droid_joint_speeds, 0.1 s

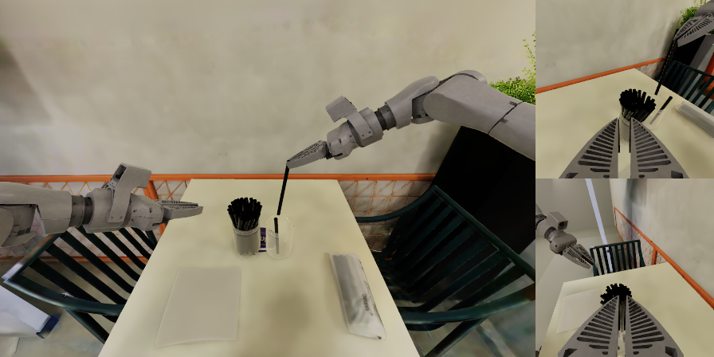R joints 23 -58 -62 -92 54 -38 60, 586 -44 354, 13 82 -56, 98 -21 -7, 8. L joints 61 39 -31 -138 -34 73 -46, 494 223 261, 62 -57 -53, -61 -78 12, 17. Base. Camera 47 23 660, 83 0 -56, 1 -100 0

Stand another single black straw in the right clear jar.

[0.01, -0.03, -0.02, -0.02, 0.00, -0.01, 0.01, 0.95, 0.00, 0.00, 0.00, 0.00, 0.00, 0.00, 0.00, 0.86, 0.000, 0.000, 0.00]
